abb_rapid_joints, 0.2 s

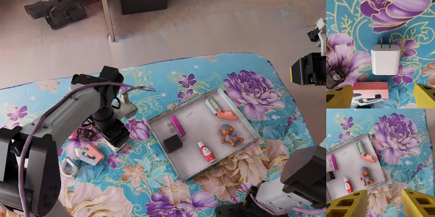R joints -40 85 105 -92 -23 -33, 252 -375 311, 47 12 -87, -2 -99 -14, 36. L joints -24 99 72 -63 0 26, 281 124 84, 0 0 -100, -77 -64 -1, 65. Camera -81 19 808, 51 -8 -86, -15 -99 0
T_ROB_R: MoveAbsJ [-39.8,84.8,105.4,-92.5,-23.3,-32.9], vmax, fine, tool0;
T_ROB_R: g_MoveTo 36.3;
T_ROB_L: MoveAbsJ [-24.1,99.2,72.4,-63.0,-0.2,25.9], vmax, fine, tool0;
T_ROB_L: g_MoveTo 64.8;

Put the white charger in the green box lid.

T_ROB_R: MoveAbsJ [-39.9,84.9,106.6,-93.2,-25.9,-33.2], vmax, fine, tool0;
T_ROB_R: g_MoveTo 35.5;
T_ROB_L: MoveAbsJ [-24.4,99.4,72.2,-63.6,-0.3,25.8], vmax, fine, tool0;
T_ROB_L: g_MoveTo 65.3;
